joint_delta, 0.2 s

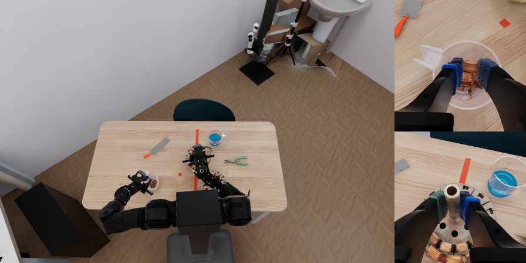R joints 26 15 -49 88 15 -40 -30, 372 -9 184, 84 8 -53, 12 -99 5, 14. L joints -8 -69 49 73 -45 -27 -19, 252 263 118, 60 -48 -64, -62 -78 0, 18. Camera -161 -8 1370, 48 -1 -88, -6 -100 -2

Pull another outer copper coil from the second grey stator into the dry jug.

R476479543504480520513486 L498510503479511490483482
